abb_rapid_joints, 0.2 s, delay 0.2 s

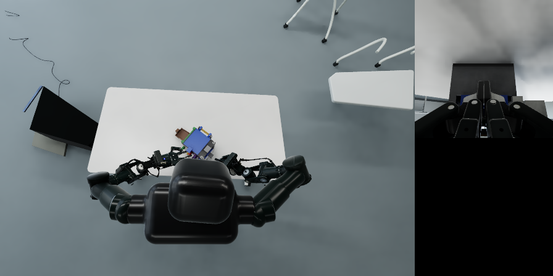R joints 55 -40 -26 109 -113 -8 -26, 274 -109 68, 44 56 -70, -79 61 0, 3. L joints -24 30 -13 -76 132 33 -21, 296 56 120, 38 -89 -24, -92 -39 1, 29. Camera 10 -45 1283, 31 0 -95, 2 -100 1
T_ROB_R: MoveAbsJ [55.4,-40.2,-25.8,109.1,-113.4,-7.6,-25.8], vmax, fine, tool0;
T_ROB_R: g_MoveTo 3.4;
T_ROB_L: MoveAbsJ [-23.8,30.1,-13.3,-76.3,131.8,33.2,-21.1], vmax, fine, tool0;
T_ROB_L: g_MoveTo 29.3;

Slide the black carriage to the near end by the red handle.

T_ROB_R: g_MoveTo 3.1;
T_ROB_L: MoveAbsJ [-24.0,30.5,-13.4,-75.7,131.1,33.4,-22.3], vmax, fine, tool0;
T_ROB_L: g_MoveTo 29.0;
